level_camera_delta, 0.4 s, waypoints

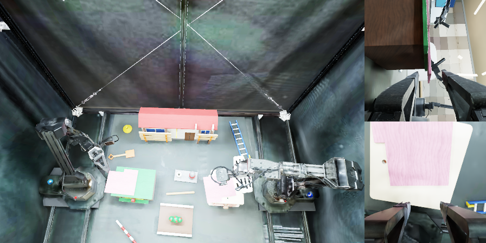R 270 1074 234, 0 100 0, -13 0 99, 38. L -330 1136 284, 70 -1 -71, -1 -100 1, 32. Camera 1238, 2 90 43, 100 -2 0

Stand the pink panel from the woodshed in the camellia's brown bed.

R500500500500500500499 L513498485501501499499
